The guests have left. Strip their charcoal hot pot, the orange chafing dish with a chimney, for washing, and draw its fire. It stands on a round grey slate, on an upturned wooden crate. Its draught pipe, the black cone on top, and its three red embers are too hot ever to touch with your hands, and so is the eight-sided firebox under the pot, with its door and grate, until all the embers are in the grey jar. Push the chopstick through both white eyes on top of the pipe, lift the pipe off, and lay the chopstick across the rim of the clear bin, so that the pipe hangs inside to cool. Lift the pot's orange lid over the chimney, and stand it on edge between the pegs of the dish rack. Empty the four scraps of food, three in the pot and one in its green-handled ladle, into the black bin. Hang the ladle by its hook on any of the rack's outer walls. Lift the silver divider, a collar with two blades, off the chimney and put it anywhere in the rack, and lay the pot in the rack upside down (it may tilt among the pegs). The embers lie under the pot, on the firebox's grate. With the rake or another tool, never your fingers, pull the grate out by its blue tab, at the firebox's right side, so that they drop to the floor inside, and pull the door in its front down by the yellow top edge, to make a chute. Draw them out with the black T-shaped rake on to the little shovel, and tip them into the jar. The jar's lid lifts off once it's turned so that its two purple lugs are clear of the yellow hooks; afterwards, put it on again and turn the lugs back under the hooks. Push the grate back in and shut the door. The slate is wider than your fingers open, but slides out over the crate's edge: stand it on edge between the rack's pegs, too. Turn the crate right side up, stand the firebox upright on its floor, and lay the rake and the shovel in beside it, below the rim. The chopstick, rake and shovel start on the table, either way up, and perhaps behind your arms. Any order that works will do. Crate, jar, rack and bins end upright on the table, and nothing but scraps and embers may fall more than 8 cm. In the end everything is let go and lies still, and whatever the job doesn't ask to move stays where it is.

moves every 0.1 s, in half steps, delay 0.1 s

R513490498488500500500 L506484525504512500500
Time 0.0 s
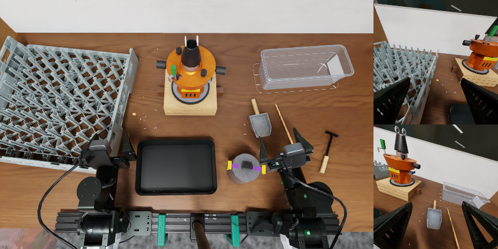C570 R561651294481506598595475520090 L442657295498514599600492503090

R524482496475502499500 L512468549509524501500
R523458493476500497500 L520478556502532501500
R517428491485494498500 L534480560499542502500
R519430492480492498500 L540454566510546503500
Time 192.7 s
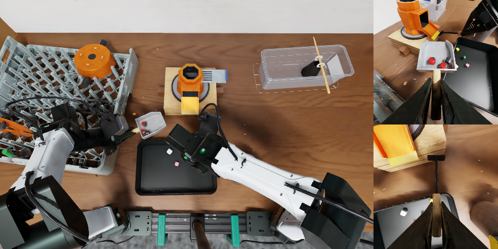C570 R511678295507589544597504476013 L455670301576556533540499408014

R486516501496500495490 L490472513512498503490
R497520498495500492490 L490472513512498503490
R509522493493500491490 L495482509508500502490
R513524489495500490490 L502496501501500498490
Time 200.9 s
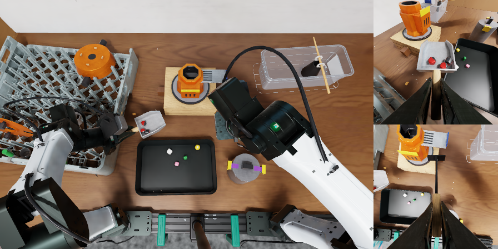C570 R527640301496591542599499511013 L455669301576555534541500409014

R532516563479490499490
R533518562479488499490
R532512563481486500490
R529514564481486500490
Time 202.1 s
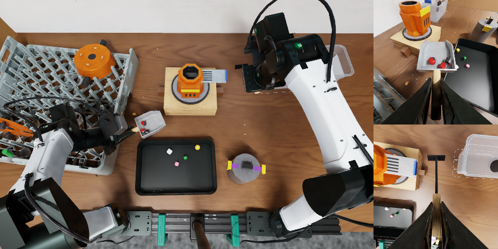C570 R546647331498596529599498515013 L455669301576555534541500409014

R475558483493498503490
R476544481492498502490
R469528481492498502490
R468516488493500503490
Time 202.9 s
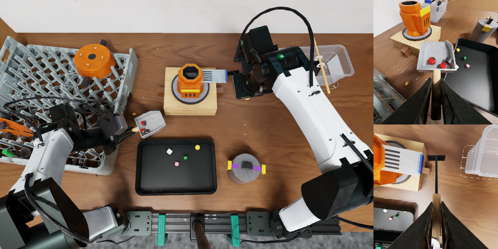C570 R541654330496596529598499517013 L455669301576555534541500409014

R482514503495502501490
R489514503493500503490
R493516503493500503490
R492516502493500503490
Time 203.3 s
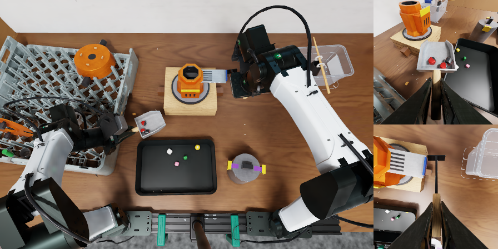C570 R539653330496595530599499517013 L455669301576555534541500409014

R492518502493500503490
R492518502493500503490
R492518502493500503490
R490518501493500503490
R492516502493500503490
R495512501
R496504500
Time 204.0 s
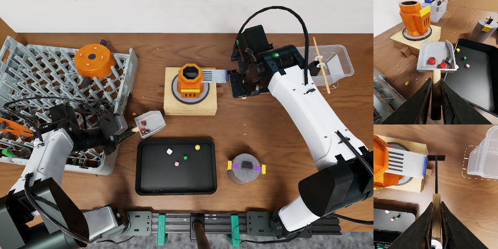C570 R539655331496596528599499517013 L455669301576555534541500409014

hold
hold
hold
hold
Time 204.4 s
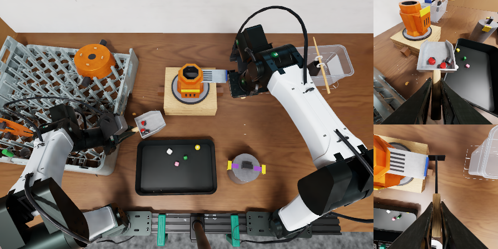C570 R538655331495596528599500517013 L455669301576555534541500409014

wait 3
R490502501
R483504501
R474504501
R463502499
R459500499
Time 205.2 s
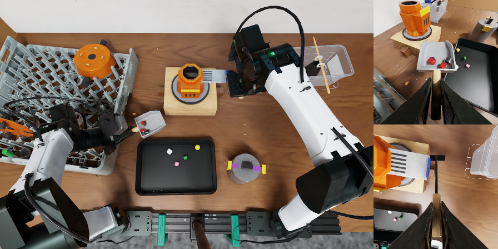C570 R536656331494596527599501516013 L455669301576555534541500409014

R461500500
R463500499
R463498499
R463498499
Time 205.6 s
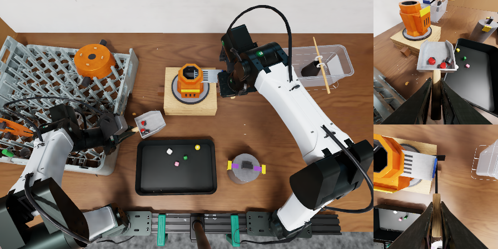C570 R530656331493596526599502517013 L455669301576555534541500409014

R468498499
R474498501
R479498499
R479498499
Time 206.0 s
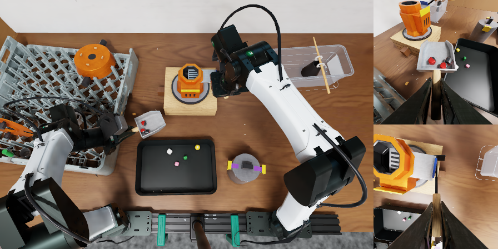C570 R525656331493596526599502517013 L455669301576555534541500409014

R479498499
R478498501
R483498501
R490498501
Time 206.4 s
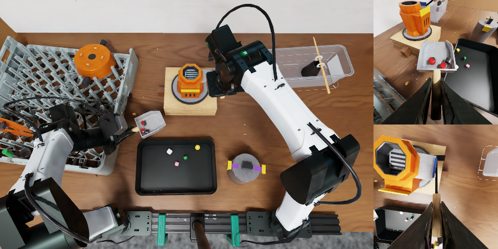C570 R522656331494596526599502516013 L455669301576555534541500409014

R495498501
R496498500
R496498500
R496498500
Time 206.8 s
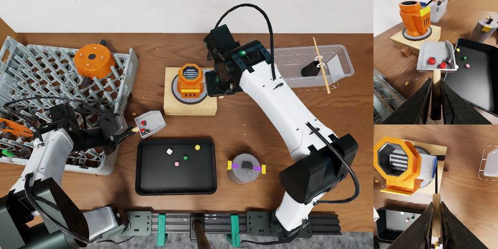C570 R522656331494596526599502516013 L455669301576555534541500409014

hold
hold
hold
hold
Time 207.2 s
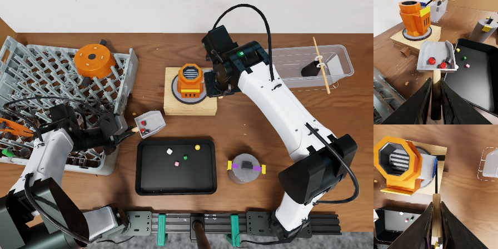C570 R521655331495596527599501517013 L455669301576555534541500409014

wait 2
R529496499
R559492498500500504490
R561492495
R562490467505502503490
R543488440511504502490
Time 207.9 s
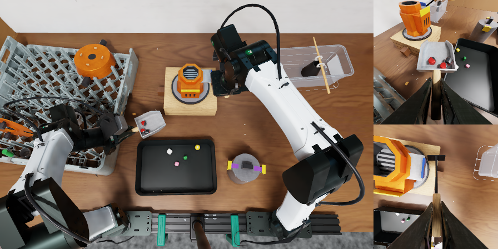C570 R527656332496596527599500515013 L455669301576555534541500409014

R524490414511506502490
R503494409511508502490
R495500420509508501490
R499508420507512500490
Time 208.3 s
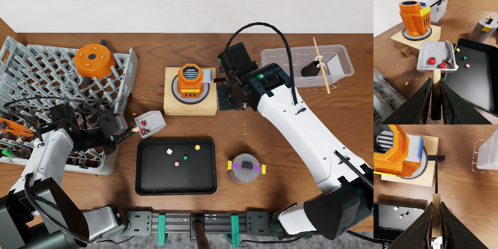C570 R529655320494594532599501515013 L455669301576555534541500409014

R504510419509516501490
R507506427509516501490
R498504429511516502490
R492508428512518500490
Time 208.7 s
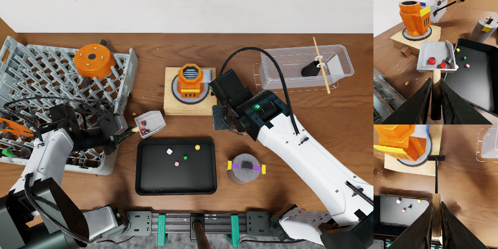C570 R526656308495593536599501512013 L455669301576555534541500409014

R496512437509518501490
R478508466509518501490
R460506490509518501490
R464506497506514501490
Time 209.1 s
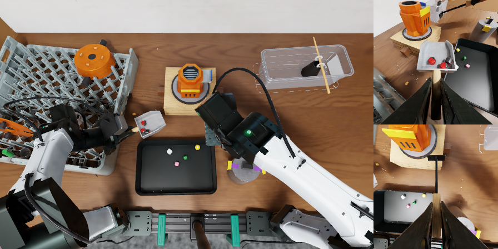C570 R520657299496592540600501509013 L455669301576555534541500409014

R455506505504516500490
R447500510506516501490
R458500508506512501490
R468504507505512499490
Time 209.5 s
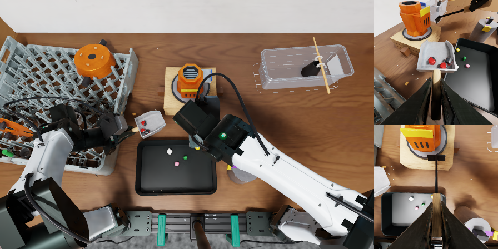C570 R510658298497591541600501505013 L455669301576555534541500409014

R471500510505512499490
R467500513505510499490
R486502520504508498490
R501500526502508497490
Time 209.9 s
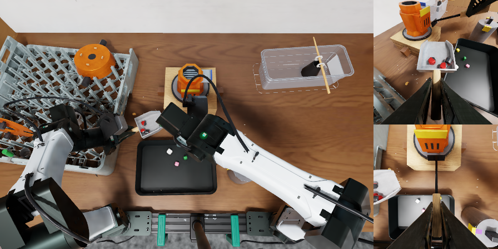C570 R503659299498591542600501502013 L455669301576555534541500409014

R510498529501506498490
R513498524
R515500525
R511500525
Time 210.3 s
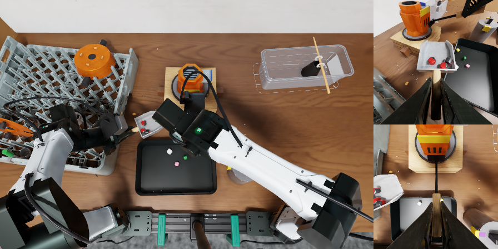C570 R501659302498590543600501501013 L455669301576555534541500409014

R510502527
R509502524498500499490
R510500515500502500490
R509500508501502498490
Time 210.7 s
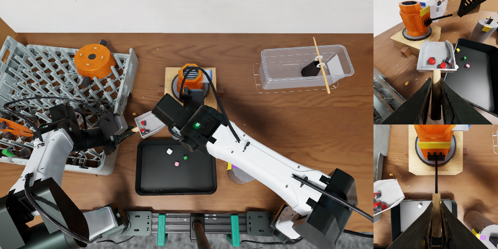C570 R501659304499590543600501500013 L455669301576555534541500409014

R509500505
R510500506
R511498509
R511498509
R509500505
R509500505
R507500504
R505500503
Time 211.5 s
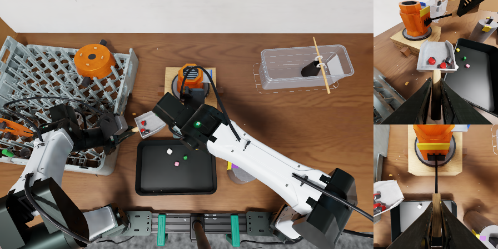C570 R501659305499590543600501500013 L455669301576555534541500409014

R503500502
R503500502
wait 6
R509488473501500498490
R519476446
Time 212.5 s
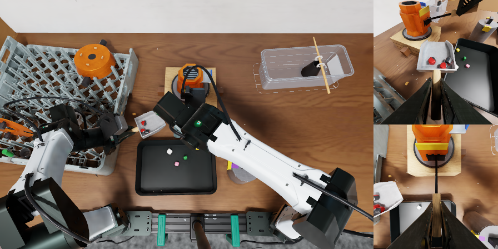C570 R502659305500590543600500499013 L455669301576555534541500409014

R520472444503502499490
R538436460506510506490
R564412482508518507490
R578440502508518507490
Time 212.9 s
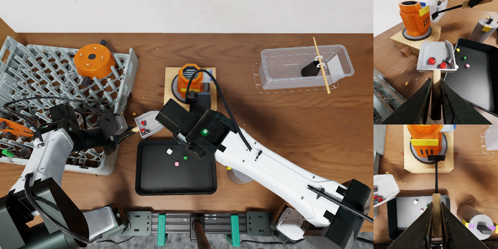C570 R508654299504590543600496498013 L455669301576555534541500409014

R572468524513514510490
R574508524510510503490
R560530508503504495490
R560536505500502496490
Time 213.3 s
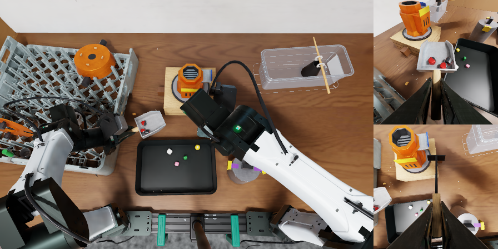C570 R520649303506588548599500488013 L455669301576555534541500409014

R563534508503502499490
R576536509
R554526500500498500490
R551528496500498500490
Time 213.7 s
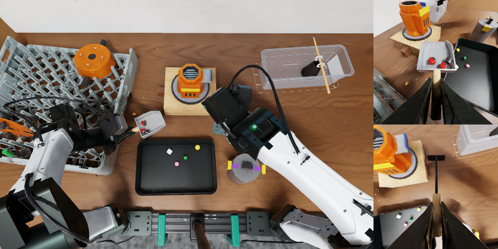C570 R532654306510586549599499483013 L455669301576555534541500409014

R555534498501498503490
R571540498501500503490
R548530494
R546528490497496501490
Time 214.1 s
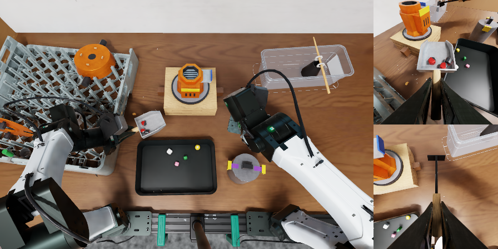C570 R543659309512585551598498479013 L455669301576555534541500409014

R551532493501496503490
R567538493501498503490
R546530490
R542530488498494503490
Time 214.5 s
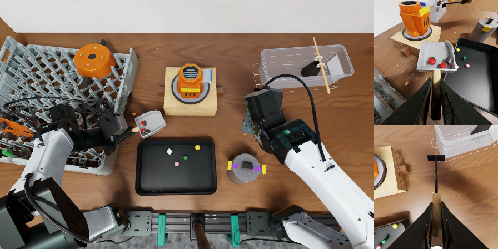C570 R554663310515584553597498475013 L455669301576555534541500409014

R548534489500496504490
R564538487501498503490
R540532487500494504490
R539532486500492504490
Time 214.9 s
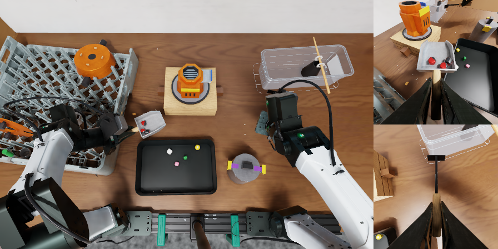C570 R566667310518583553596498472013 L455669301576555534541500409014

R546534486501494505490
R560538482502496504490
R535530484500492504490
R532532482500490504490
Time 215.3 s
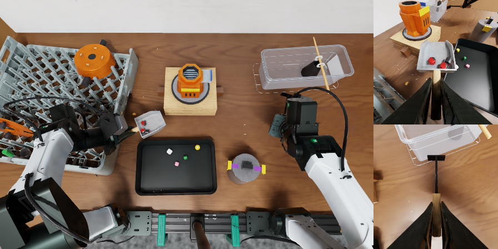C570 R577671309521581554595497468013 L455669301576555534541500409014

R540534484504492505490
R555540479504496505490
R530532481501492505490
R526536480500490504490
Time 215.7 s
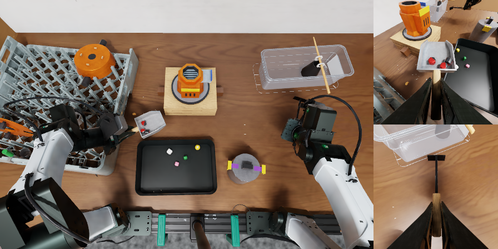C570 R589675307524580555593497464013 L455669301576555534541500409014

R531542479501492505490
R543552472500494507490
R527550474498492508490
R516560477498490508490
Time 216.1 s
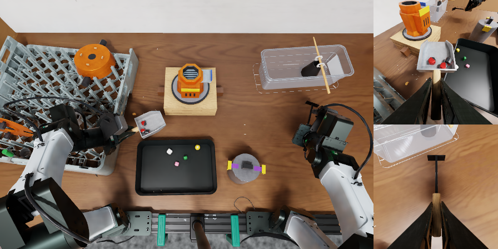C570 R599679304527579556592496461013 L455669301576555534541500409014

R514564480502490508490
R512568477499492509490
R493568480498490511490
R478560489498488511490
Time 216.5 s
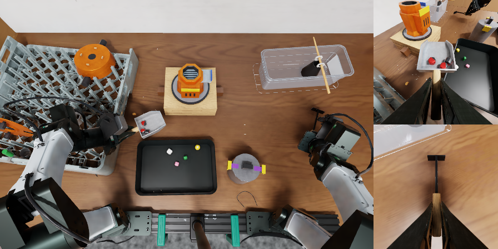C570 R606687301528578556591496459013 L455669301576555534541500409014

R471556490498488511490
R473546491498490511490
R475540492499492509490
R475538492499492509490
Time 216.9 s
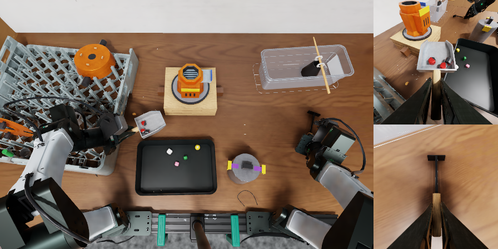C570 R607693302527577557592497461014 L455669301576555534541500409014

R472540485497492510490
R474530489496492511490
R476522493496492511490
R476522493496492511490
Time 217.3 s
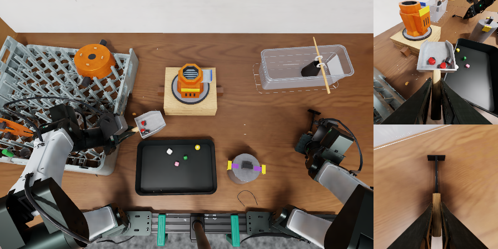C570 R607694303528576559592497461014 L455669301576555534541500409014

R476522493497492510490
R476522493497492510490
R476522493494494510490
R476522493494494510490
